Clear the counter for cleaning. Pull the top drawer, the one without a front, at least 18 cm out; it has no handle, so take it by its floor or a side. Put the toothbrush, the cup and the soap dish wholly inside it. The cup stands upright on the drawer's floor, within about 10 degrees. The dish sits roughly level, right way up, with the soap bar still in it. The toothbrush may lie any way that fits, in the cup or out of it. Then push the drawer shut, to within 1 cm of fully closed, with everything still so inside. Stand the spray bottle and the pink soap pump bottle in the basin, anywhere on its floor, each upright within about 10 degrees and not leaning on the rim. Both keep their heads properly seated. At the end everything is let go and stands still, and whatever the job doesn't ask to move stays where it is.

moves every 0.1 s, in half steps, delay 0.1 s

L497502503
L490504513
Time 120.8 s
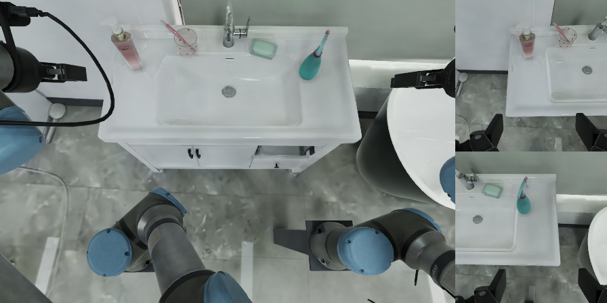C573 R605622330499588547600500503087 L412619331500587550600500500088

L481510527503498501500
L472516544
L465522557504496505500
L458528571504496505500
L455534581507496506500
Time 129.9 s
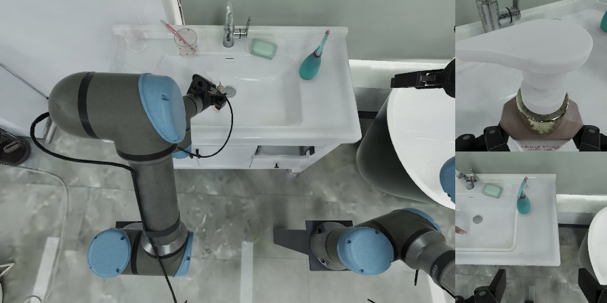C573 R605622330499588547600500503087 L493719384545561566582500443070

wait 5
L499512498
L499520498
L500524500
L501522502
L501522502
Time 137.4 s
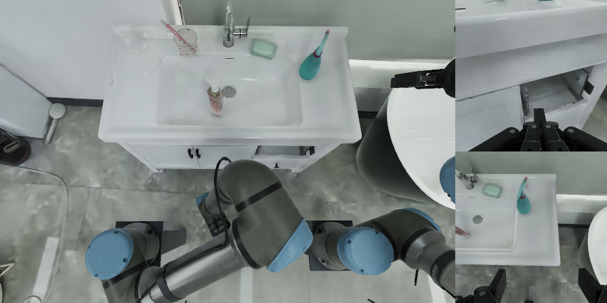C573 R605622330499588547600500503087 L538747305530550581594500466000

L590612582
L591622590
L592626594
L587628596
L580626597
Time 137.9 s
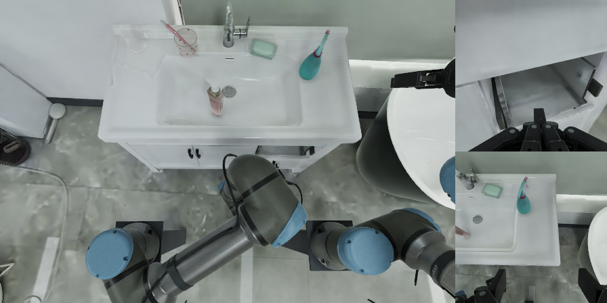C573 R605622330499588547600500503087 L558773324530550581594500466000

L571622594
L563614591
L551604583
L541592574
L530578563
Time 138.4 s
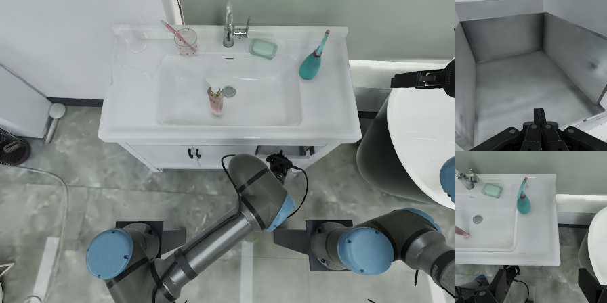C573 R605622330499588547600500503087 L573799344530550581594500466000

L524562553
L516546539
L509528522
L504512509
L501504502
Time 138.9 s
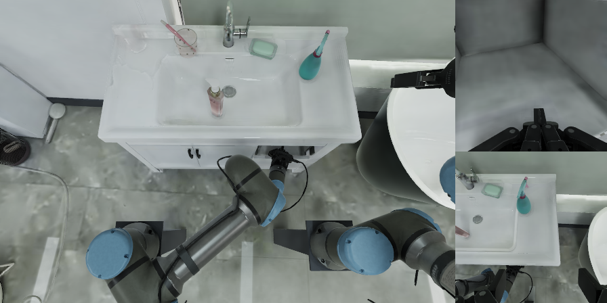C573 R605622330499588547600500503087 L577810354530550581594500466000

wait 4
L498502501
L498504501
L501506502
L501506502
L500506500
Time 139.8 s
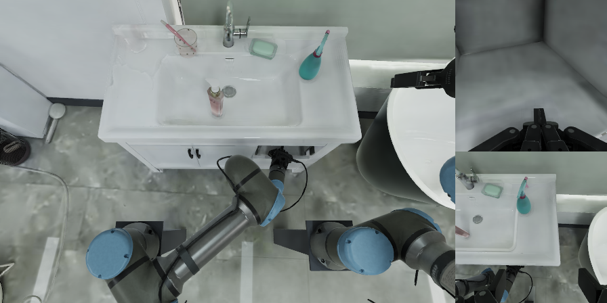C573 R605622330499588547600500503087 L577811354530551581594500466000

L499504498
L500504500
L500504500
L500506500
L500506500
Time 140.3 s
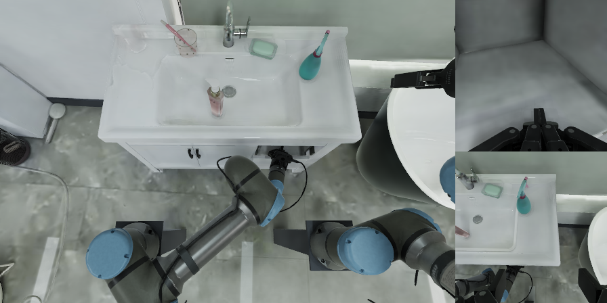C573 R605622330499588547600500503087 L577812354530551581594500466000

L500506500
L500504500
L500506500
L500500500
hold
